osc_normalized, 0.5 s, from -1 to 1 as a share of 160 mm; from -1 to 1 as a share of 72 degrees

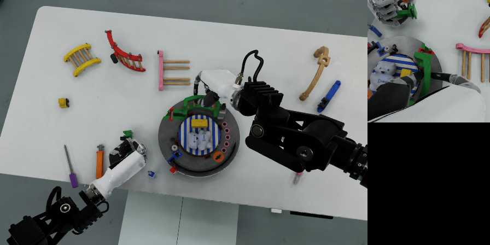R 462 2 88, -17 62 -77, 97 24 -2, 8, tips -25 139 199, -32 167 213, -39 127 163, -60 130 156, -82 134 150. L 345 178 -3, 79 19 -58, 24 -97 1, 15, tips 28 118 189, 30 170 199, 37 127 148, 58 132 142, 80 136 135. Camera 184 -1 773, 29 4 -96, 9 -100 -1

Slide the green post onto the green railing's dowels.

[0.000, 0.000, 0.000, 0.000, 0.000, 0.000, 1.00, 0.000, 0.000, 0.000, 0.000, 0.000, 0.000, 0.000, 0.000, 0.000, 0.000, 0.000, 0.000, 0.000, 0.000, 0.000, 0.064, -0.012, 0.082, 0.021, -0.027, -0.036, 1.00, 0.000, 0.000, 0.000, 0.000, 0.000, 0.000, 0.000, 0.000, 0.000, 0.000, 0.000, 0.000, 0.000, 0.000, 0.000]
